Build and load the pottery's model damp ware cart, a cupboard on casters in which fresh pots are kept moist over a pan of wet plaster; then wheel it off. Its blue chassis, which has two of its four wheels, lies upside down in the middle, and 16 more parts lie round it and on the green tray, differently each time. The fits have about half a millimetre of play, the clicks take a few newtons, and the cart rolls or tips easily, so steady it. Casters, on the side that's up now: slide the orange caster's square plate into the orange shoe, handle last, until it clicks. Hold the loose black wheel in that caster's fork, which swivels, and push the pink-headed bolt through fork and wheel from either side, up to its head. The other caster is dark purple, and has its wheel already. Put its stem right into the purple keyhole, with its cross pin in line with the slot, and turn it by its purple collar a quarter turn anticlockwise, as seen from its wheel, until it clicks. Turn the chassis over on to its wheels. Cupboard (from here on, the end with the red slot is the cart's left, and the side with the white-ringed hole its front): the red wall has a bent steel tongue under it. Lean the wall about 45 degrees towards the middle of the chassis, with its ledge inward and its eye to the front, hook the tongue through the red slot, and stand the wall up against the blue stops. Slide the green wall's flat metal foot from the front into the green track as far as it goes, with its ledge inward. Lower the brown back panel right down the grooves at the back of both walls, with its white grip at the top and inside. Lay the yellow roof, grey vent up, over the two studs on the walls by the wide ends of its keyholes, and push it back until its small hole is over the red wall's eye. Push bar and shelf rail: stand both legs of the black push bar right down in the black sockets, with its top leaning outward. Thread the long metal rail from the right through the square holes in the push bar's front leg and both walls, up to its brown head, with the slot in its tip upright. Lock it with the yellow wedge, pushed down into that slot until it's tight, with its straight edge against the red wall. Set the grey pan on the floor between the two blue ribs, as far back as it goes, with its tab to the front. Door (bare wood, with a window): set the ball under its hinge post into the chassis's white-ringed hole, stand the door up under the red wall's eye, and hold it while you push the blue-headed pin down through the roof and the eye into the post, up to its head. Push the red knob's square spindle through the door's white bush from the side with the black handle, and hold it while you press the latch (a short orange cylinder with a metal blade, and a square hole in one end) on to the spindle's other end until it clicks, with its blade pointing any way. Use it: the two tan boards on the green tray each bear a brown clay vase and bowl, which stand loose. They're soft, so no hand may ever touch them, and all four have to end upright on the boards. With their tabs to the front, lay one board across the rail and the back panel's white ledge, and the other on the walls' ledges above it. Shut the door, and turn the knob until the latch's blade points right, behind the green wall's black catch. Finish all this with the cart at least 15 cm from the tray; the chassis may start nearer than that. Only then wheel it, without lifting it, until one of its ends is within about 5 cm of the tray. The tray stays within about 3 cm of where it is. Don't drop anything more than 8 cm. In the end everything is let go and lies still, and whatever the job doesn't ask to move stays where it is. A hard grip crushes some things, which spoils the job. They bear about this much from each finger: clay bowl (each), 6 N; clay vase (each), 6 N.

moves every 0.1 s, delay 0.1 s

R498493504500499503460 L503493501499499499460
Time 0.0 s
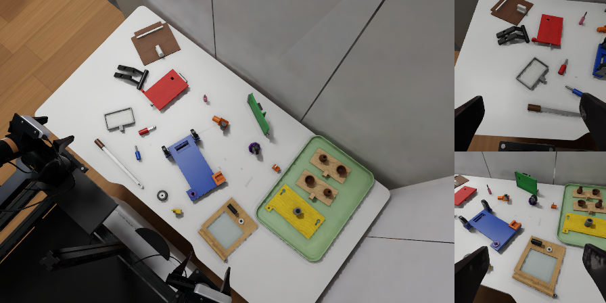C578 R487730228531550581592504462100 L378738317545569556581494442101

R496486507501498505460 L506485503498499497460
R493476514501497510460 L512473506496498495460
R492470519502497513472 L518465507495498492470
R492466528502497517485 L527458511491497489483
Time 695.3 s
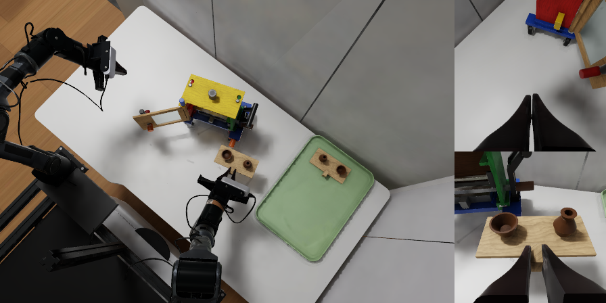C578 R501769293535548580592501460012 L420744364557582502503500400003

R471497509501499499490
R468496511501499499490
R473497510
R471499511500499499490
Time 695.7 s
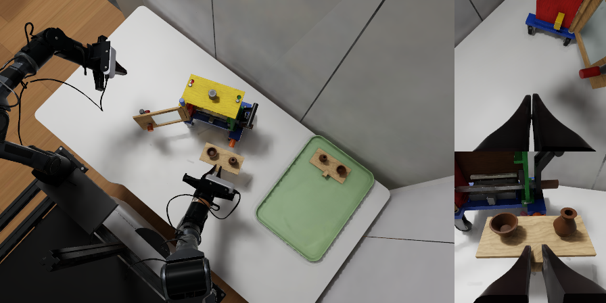C578 R490768296532548582593501463012 L420744364557582502503500400003

R468500513500498499490
R472500512
R476501517500498499490
R480501520
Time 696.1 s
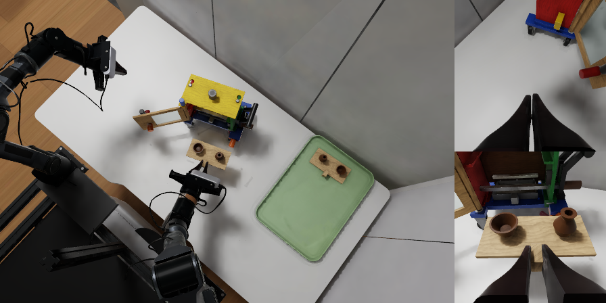C578 R480767299530548583594501465012 L420744364557582502503500400003

R482501522
R490502521
R498504518
R502504516
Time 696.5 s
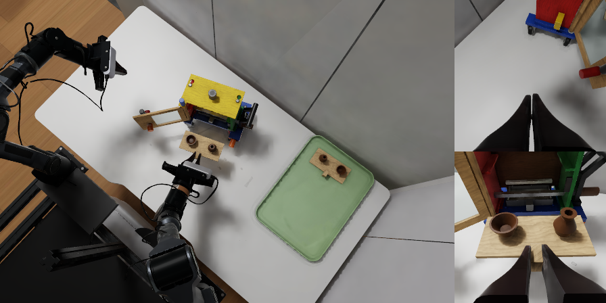C578 R474767306530546583594501466012 L420744364557582502503500400003

R504504513
R504503512
R503503508
R503503508
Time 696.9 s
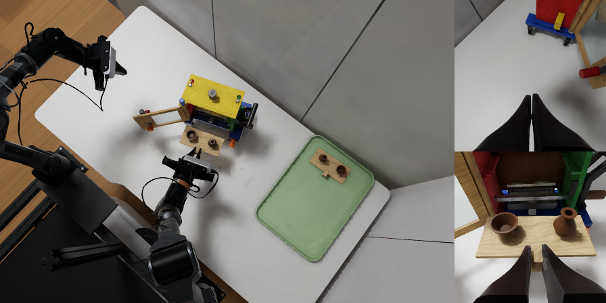C578 R475767310530547583594501465012 L420744364557582502503500400003

R503503509
R504503511
R503503510
R502503507
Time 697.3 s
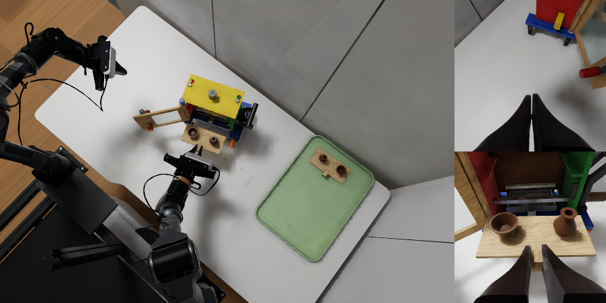C578 R476767312530547583594501465012 L420744364557582502503500400003

R500503504
R500503503
R500503503
R500503503
R500503503
R500502503
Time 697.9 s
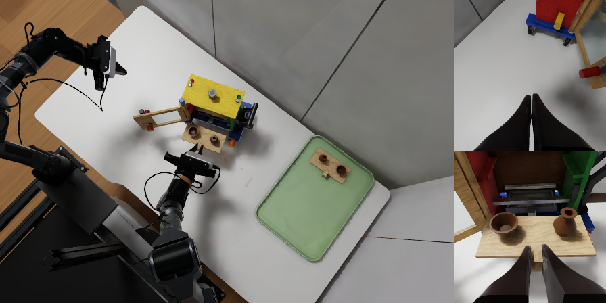C578 R476767312530547583594501465012 L420744364557582502503500400003

R500502502
hold
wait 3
R502501505499499499490
R503502510
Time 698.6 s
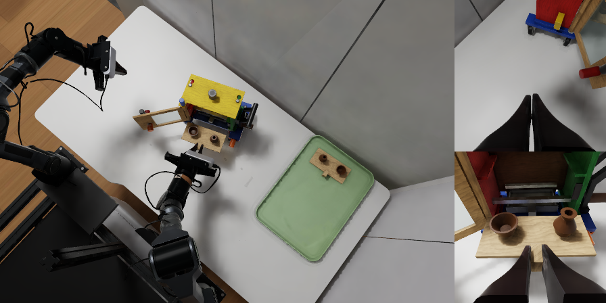C578 R476768313530548583594500466012 L420744364557582502503500400003

R505501515
R506500518
R507499520
R507499521
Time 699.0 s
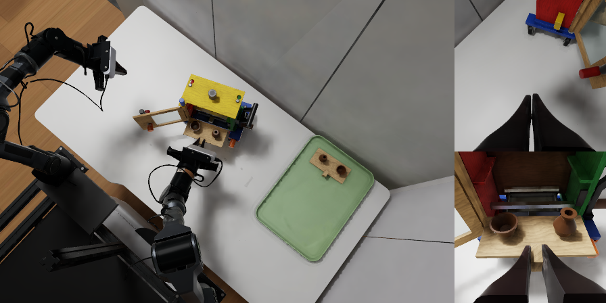C578 R478768318530548583594500466012 L420744364557582502503500400003

R507499521
R507500521
R507500520
R507499520
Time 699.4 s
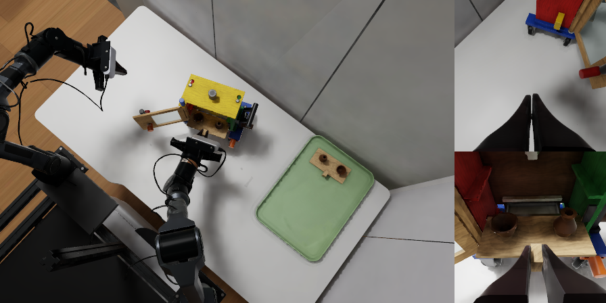C578 R481768325530548582594500466012 L420744364557582502503500400003

R507499520
R506499519
R505500514
R504500511
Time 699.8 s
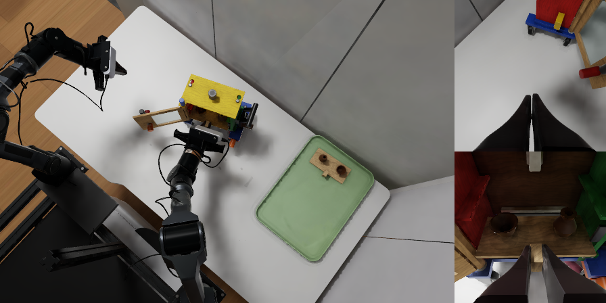C578 R483768332529548583594499467012 L420744364557582502503500400003

R504500509
R504500508
R504500508
R504500508
